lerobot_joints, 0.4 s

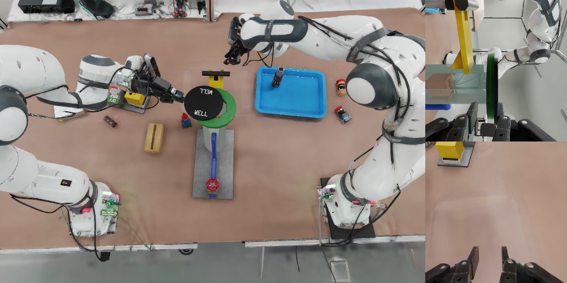R joints 28 26 7 -105 42 148 -78, 569 -61 177, 9 53 -84, 99 -16 0, 30. L joints -13 -2 -8 -144 -88 88 53, 281 123 342, -40 -91 2, 1 1 100, 26. Camera -194 11 1120, 37 1 -93, -3 -100 -2
{"right_j1.pos": 28.3, "right_j2.pos": 25.9, "right_j3.pos": 7.0, "right_j4.pos": -105.0, "right_j5.pos": 41.8, "right_j6.pos": 148.4, "right_j7.pos": -78.5, "right_grip.pos": 36, "left_j1.pos": -12.9, "left_j2.pos": -2.1, "left_j3.pos": -8.5, "left_j4.pos": -144.3, "left_j5.pos": -88.3, "left_j6.pos": 87.5, "left_j7.pos": 53.2, "left_grip.pos": 31}

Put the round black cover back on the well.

{"right_j1.pos": 28.3, "right_j2.pos": 25.7, "right_j3.pos": 7.0, "right_j4.pos": -105.2, "right_j5.pos": 41.8, "right_j6.pos": 148.4, "right_j7.pos": -78.5, "right_grip.pos": 36, "left_j1.pos": -13.7, "left_j2.pos": -2.1, "left_j3.pos": -8.9, "left_j4.pos": -144.5, "left_j5.pos": -89.5, "left_j6.pos": 89.3, "left_j7.pos": 53.5, "left_grip.pos": 31}
